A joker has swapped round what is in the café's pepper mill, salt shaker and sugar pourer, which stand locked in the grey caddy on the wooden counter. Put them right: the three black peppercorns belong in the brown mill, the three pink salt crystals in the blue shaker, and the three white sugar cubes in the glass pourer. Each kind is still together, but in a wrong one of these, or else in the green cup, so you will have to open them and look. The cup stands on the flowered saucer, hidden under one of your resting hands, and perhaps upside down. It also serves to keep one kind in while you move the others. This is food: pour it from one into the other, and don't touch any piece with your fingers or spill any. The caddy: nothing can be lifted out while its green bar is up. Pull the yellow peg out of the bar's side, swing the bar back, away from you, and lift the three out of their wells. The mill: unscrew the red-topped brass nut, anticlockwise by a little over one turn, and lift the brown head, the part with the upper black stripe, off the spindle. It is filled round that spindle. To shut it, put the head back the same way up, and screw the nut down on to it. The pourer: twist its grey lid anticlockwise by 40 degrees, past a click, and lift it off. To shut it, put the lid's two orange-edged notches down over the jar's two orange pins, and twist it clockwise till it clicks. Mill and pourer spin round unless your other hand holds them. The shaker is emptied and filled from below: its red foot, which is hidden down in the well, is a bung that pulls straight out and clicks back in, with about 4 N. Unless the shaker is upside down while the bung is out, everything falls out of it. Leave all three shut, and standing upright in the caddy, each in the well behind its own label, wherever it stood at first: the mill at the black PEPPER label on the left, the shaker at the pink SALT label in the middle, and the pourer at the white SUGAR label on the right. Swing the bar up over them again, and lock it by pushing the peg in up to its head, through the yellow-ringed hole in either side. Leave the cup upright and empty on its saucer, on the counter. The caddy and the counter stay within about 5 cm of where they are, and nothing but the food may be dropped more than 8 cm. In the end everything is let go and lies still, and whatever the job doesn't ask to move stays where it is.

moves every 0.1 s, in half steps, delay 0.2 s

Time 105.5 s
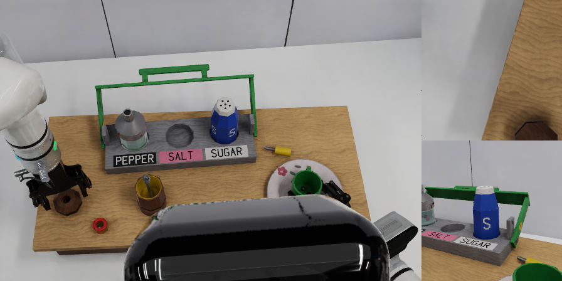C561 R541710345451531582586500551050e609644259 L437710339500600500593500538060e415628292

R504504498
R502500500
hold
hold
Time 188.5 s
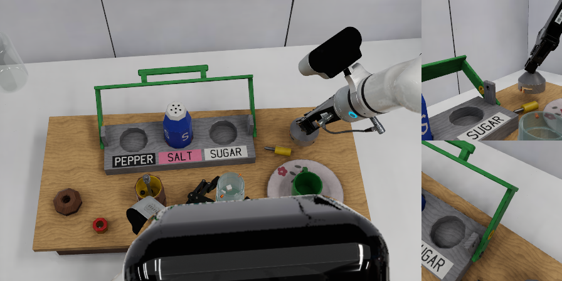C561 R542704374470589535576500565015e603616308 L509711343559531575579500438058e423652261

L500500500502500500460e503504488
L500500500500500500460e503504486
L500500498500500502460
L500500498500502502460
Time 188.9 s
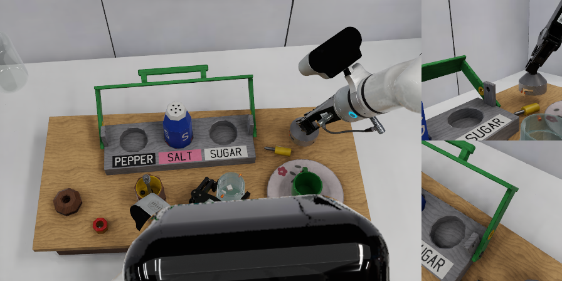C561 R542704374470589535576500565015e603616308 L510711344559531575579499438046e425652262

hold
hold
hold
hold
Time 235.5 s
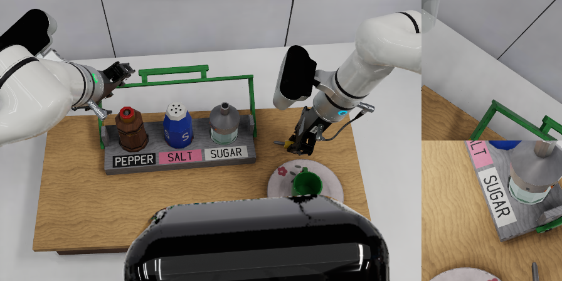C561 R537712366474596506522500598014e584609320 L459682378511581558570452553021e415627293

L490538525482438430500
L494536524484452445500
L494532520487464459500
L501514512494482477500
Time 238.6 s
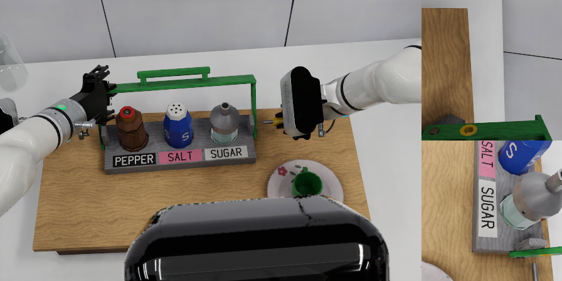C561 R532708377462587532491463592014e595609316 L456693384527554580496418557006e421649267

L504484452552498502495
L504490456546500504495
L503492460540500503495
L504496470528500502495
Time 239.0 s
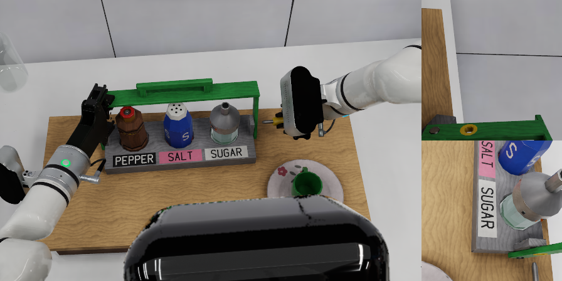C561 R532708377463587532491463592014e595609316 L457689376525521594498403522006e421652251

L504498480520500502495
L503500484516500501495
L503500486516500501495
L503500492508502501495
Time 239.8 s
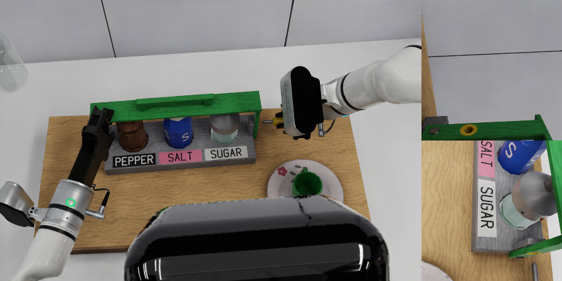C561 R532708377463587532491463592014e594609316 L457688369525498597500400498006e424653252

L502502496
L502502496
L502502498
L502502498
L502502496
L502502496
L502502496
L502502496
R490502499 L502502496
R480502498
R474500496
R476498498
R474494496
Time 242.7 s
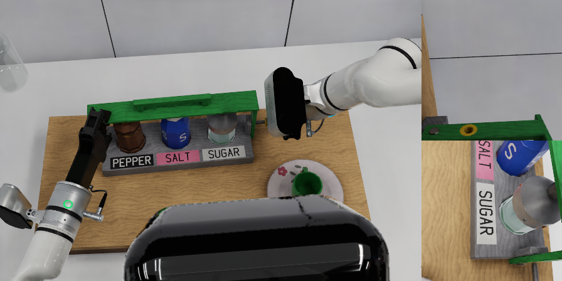C561 R529708377467589533491463592014e590608318 L456688369524498597500400498006e423653252

R463488491499498510490 L510500503
R500500500500500500490 L510502501
R500500500500500500490 L510502501
R496498500 L510500501
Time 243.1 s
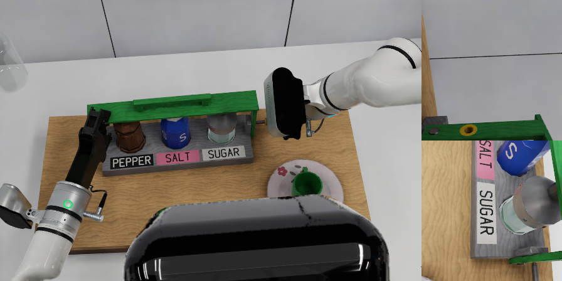C561 R529708377467589533491463592014e590608318 L456688369524498597500400498006e423653252

R496498500 L510500501
R496498500 L510502501
R504498500 L510502501
R514498501 L510500503
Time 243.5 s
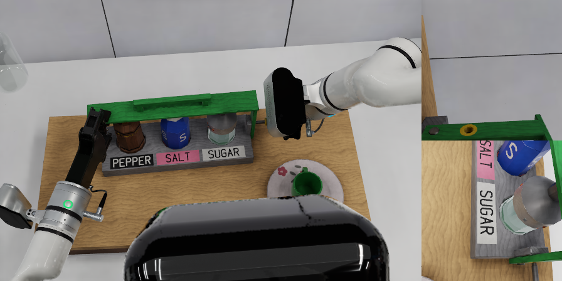C561 R529708377467589533491463592014e590608318 L456688369524498597500400498006e423653252

R512500501 L510500503
R508500501 L510500501
L508502501
L508502501
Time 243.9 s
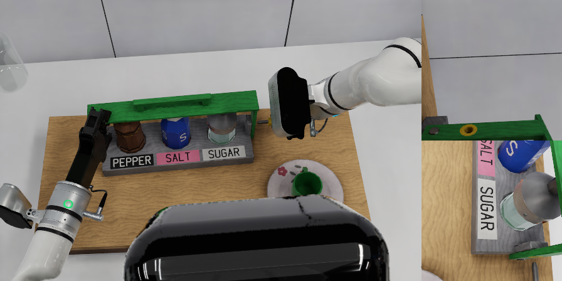C561 R530708377467589532490463592014e591608317 L456688369524498597500400498006e423653252

L508500501
L508500501
L508502501
L508502501
L508500501
L508500501
L508502501
L508502501
L508500501
R500498500500498504490 L508500501
R502494500499494510490 L508502501
R496498500498498506490 L508502501
R486504497 L508500501
R468498493 L508500501
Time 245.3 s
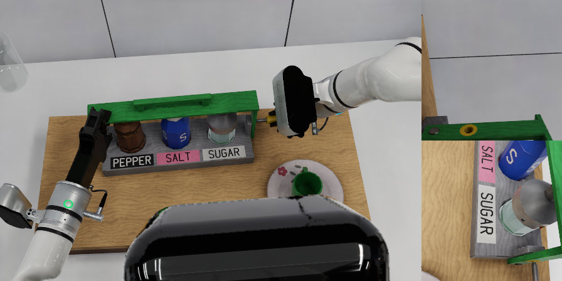C561 R530707377462587531490462592014e593609316 L456688369525498597500400498006e423653252

R468494495 L508502501
R468492497 L508502501
R464490497 L508500501
R470490498 L508500501
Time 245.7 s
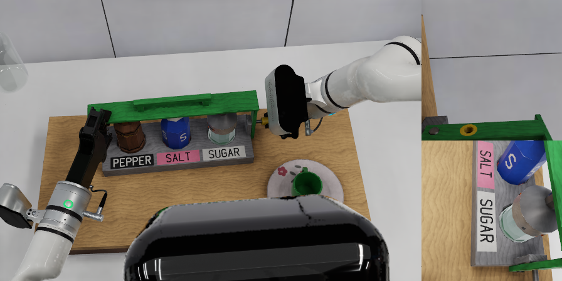C561 R526707376463588531491463593014e591609317 L456688369525498597500400498006e423653252

R476492498 L508502501
R482492499 L508502501
R482492501 L508500501
R482492501 L508500501
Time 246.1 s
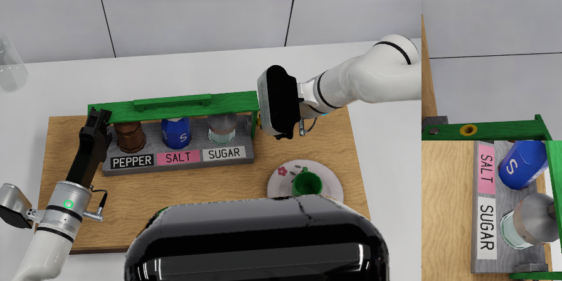C561 R525707376464588531490464593014e589608318 L456688369525498597500400498006e423653252

R484492501 L508502501
R486492501 L508502501
R486492501 L508500501
R486492501 L508500501
R484492501 L508502501
R486492501 L506502500
R486492501 L506500502
R486492503 L506500502
R486492503 L506500500
R486492503 L506502500
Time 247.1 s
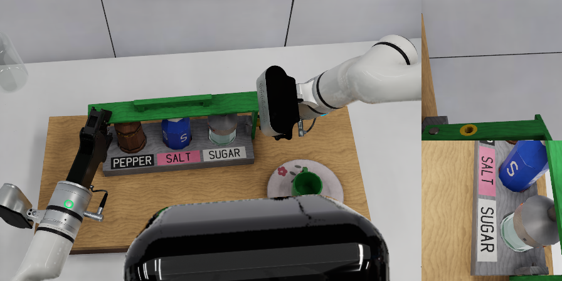C561 R524707376464588530490464593014e589608318 L456688369525498597500400498006e423653252

R486492503 L506502500
R486492503502500504516 L508500503500500500514
R488494503502500504516 L508500503500500500514
R490494501502500502514 L504500502500500500511
R504504496 L496496502
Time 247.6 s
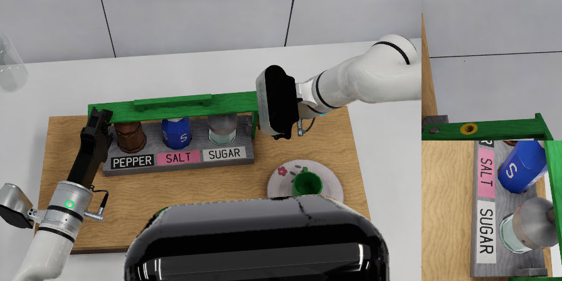C561 R523706376463587531490463592021e589608318 L457688368525498597500400498012e424653252

R515482485 L498496474
R526458474 L500496446
R544434457 L478488424
R551422440 L459472416
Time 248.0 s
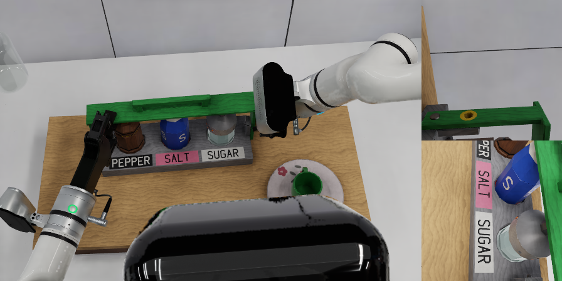C561 R521702374461587531491463592030e591605318 L459688365526498597500400498018e423653248

R552432446502498494500e561438467 L448472424
R551444462502500494500e551456466 L453474434
R540478477500502494500 L469482463
R531502494498502494500 L485494489
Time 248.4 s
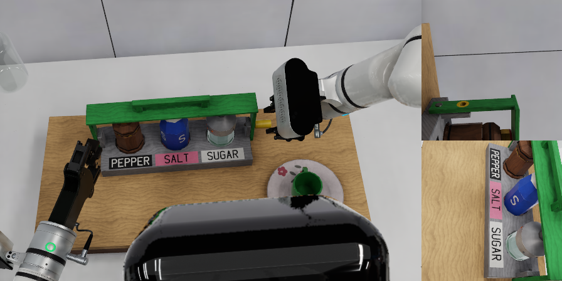C561 R526686363459586531490462592030e601593314 L453683349526498597500400498018e418648235

R522510502498502494500 L496496502
R520510502 L496496504
R516510501 L496496504
R516510499 L496496504
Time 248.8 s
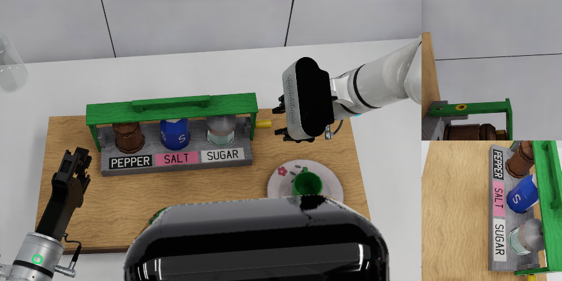C561 R528684362460586531490462592030e604590312 L450682346525499597501400499018e416645231

R516510499 L496496504
R516510499 L496496504
R516510499 L496496502
R516510499 L496498502
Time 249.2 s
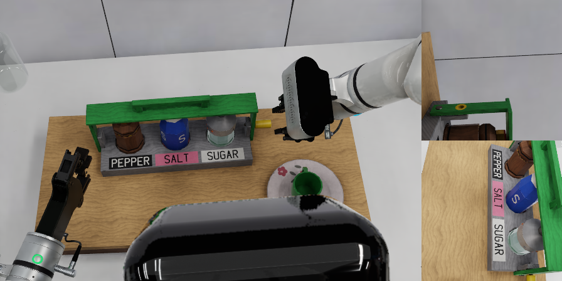C561 R528684362460586531490462592030e604590312 L450682346525499597501400498018e416645231

R512506501
R510506501
R510506501
R510506501
R510506501
R510506501
R510506501
R508504501
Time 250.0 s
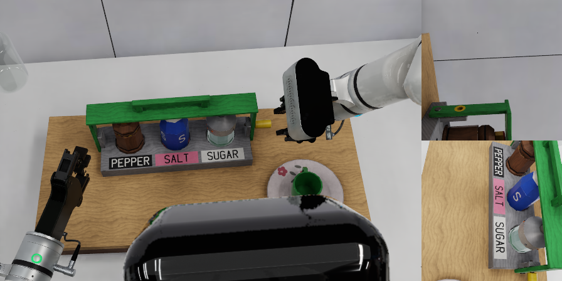C561 R529684362461587531490463592030e604590312 L450682346525498597501400498018e416645231

R506502500
R504502500
R504502500
R504502498
R504502498
R504502498
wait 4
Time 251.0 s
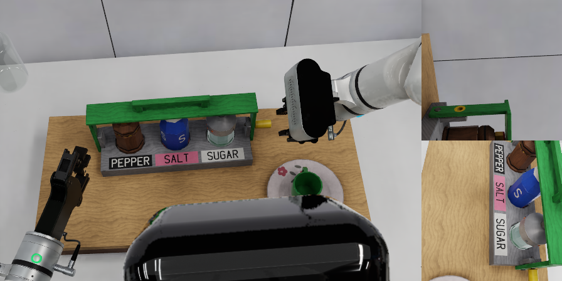C561 R530685362462587531490463592030e604591312 L450682346525498597501400498018e416645231

hold
R506534521500500500476
R513566541500500500476
R516596551498502502485
R512604555
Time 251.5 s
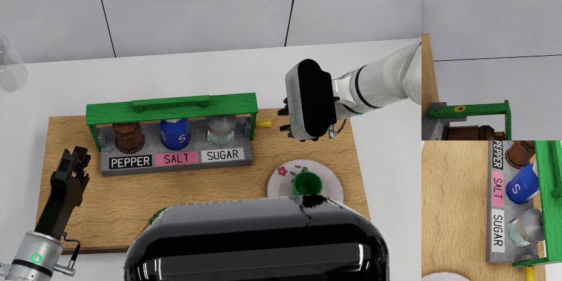C561 R531689365463587532489462592013e603594312 L450682346525498597501400498018e416645231

R505584541
R494558524496504504500
R479526508
R476510498
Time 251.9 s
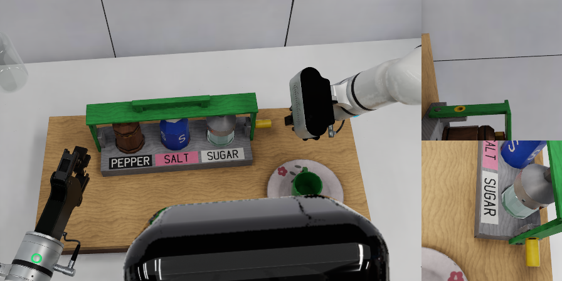C561 R535706375463587532489462592002e598608314 L450682346525498597501400498018e416645231

R474500496
R480498498
R484498499
R482496501
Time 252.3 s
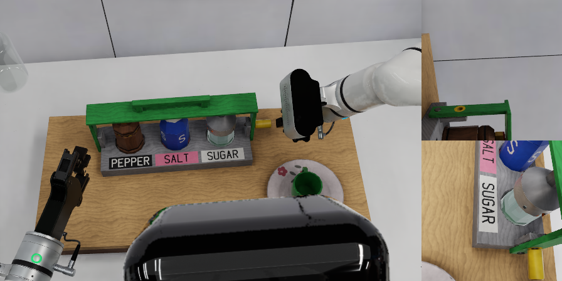C561 R532708376462587531491463592002e595611315 L450682346525498597501400498018e416645231

R486498499e496508500
R492498499e500510498
R498502498
hold
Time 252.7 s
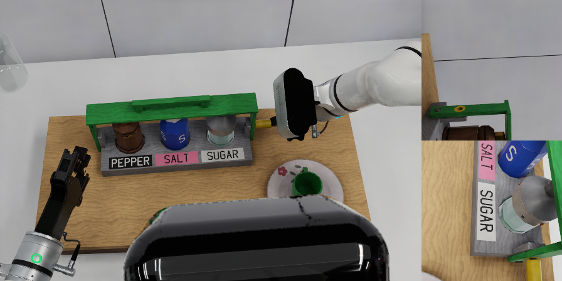C561 R529708376462587531490463592002e594611315 L450682346525498597501400498018e416645231

hold
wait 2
R494500500
R490498499
R492498499
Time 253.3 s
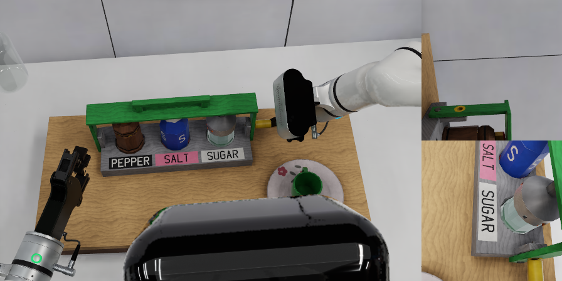C561 R529708376462587531490463592002e594612315 L450682346525498597501400498018e416645231

R494498500
R494500498
R494500498
R494498498
R494498500
R494498500
R494498500
R494498500
R494498500
R494498500
R496498498
R496498498
R496498498
R513490493500500500540
R529480488500500500540
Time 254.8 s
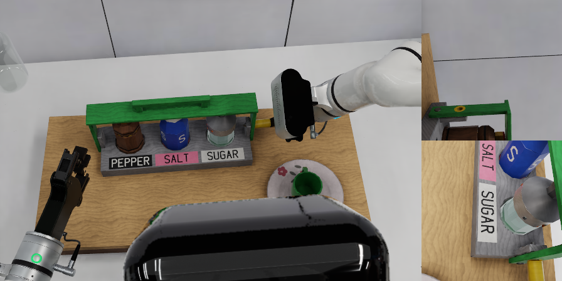C561 R529708376462587531490463592002e594611315 L450682346525498597501400498018e416645231

R531444468502500500532
R528414450502502498513
R524414454
R525428468
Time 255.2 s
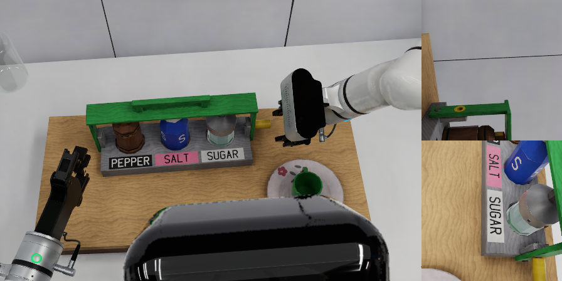C561 R531700369461587530492464593042e600605313 L450682346525498597501400498018e416645231

R519462487e521478484
R512486501e511500493
R512506501
R508504501
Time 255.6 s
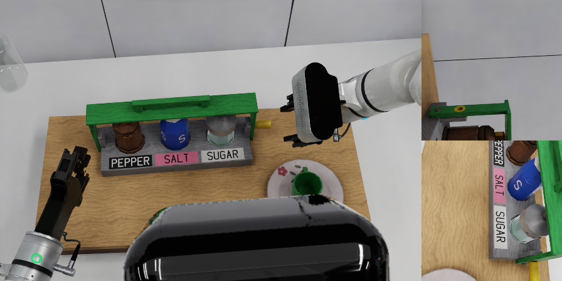C561 R532688363461587532490462592044e606595310 L450682346525498597501400498018e416645231

R506502502
R508502503
R506502502
R506502502
R506502502
R506502502
R506502502
R506502502
R506502502
R504500502
hold
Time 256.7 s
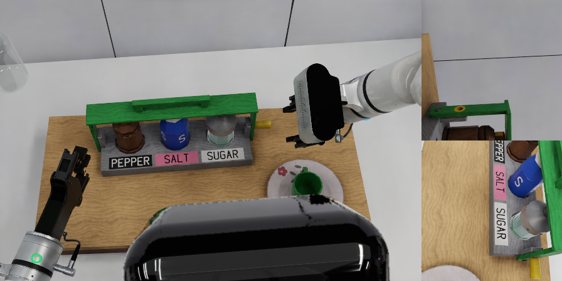C561 R533689363462587532490462592044e606596310 L450682346525498597501400498018e416645231

hold
hold
hold
hold
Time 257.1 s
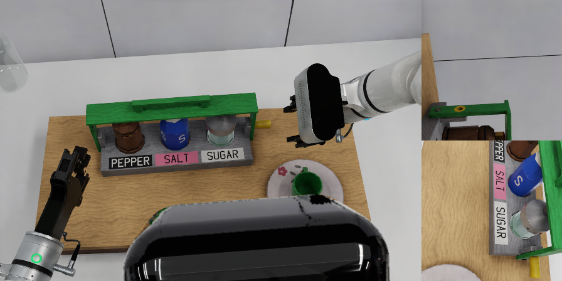C561 R534689363462587532490462592044e606596310 L450682346525498597501400498018e416645231

hold
hold
hold
hold
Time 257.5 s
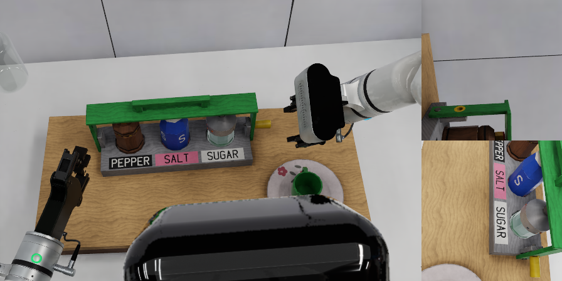C561 R534689363462587532490462592044e606596310 L450682346525498597501400498018e416645231

hold
hold
hold
hold
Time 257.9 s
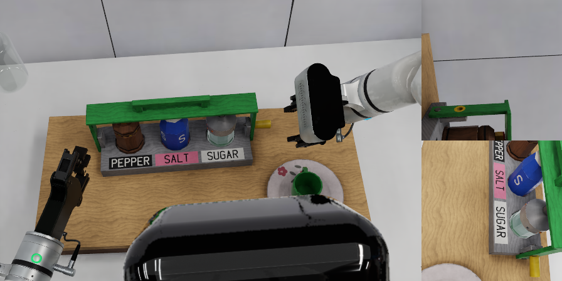C561 R534689363462587532490462592044e606596310 L450682346525498597501400498018e416645231

done
